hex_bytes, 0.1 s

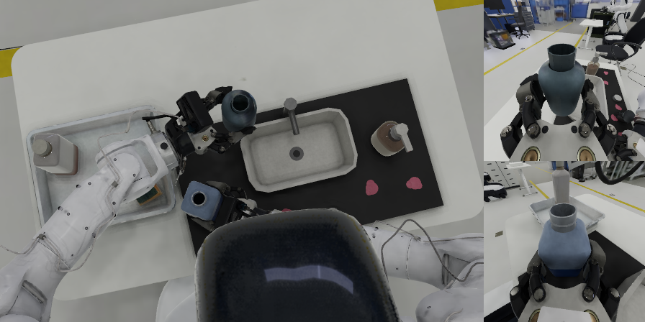R -84 1247 105, -92 18 35, 36 1 93, 73. L -3 1113 267, 86 9 49, 50 1 -87, 73. Camera 1348, 0 99 15, 100 0 0

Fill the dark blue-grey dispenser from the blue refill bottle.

8058057FB80080080027A800800800800800800BA7
